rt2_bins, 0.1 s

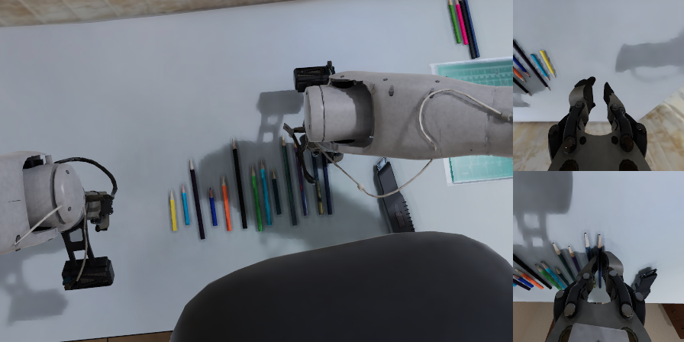R 367 -124 12, 0 0 -100, -7 -100 0, 6. L 310 280 82, 0 0 -100, 4 100 0, 14. Camera 192 25 1008, 15 -2 -99, -16 -99 0

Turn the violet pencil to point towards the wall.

0 128 128 128 129 129 127 211 128 128 128 128 128 128 229
